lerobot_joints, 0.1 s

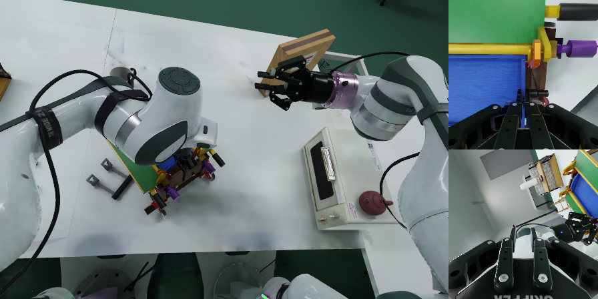R joints -42 -9 33 -115 90 87 5, 531 -165 471, 8 99 -7, -39 -4 -92, 26. L joints -31 -1 -14 -111 -2 110 11, 414 19 228, -1 -1 -100, -78 -63 1, 6. Camera 150 11 868, 43 -18 -89, -2 -98 19
{"right_j1.pos": -41.6, "right_j2.pos": -9.1, "right_j3.pos": 32.6, "right_j4.pos": -115.3, "right_j5.pos": 89.7, "right_j6.pos": 86.7, "right_j7.pos": 5.2, "right_grip.pos": 30, "left_j1.pos": -30.7, "left_j2.pos": -0.6, "left_j3.pos": -14.2, "left_j4.pos": -110.5, "left_j5.pos": -1.8, "left_j6.pos": 109.8, "left_j7.pos": 10.8, "left_grip.pos": 6}

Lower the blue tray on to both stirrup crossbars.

{"right_j1.pos": -41.6, "right_j2.pos": -9.1, "right_j3.pos": 32.6, "right_j4.pos": -115.3, "right_j5.pos": 89.7, "right_j6.pos": 86.7, "right_j7.pos": 5.2, "right_grip.pos": 31, "left_j1.pos": -30.7, "left_j2.pos": -0.4, "left_j3.pos": -14.3, "left_j4.pos": -111.0, "left_j5.pos": -1.3, "left_j6.pos": 110.3, "left_j7.pos": 10.5, "left_grip.pos": 0}
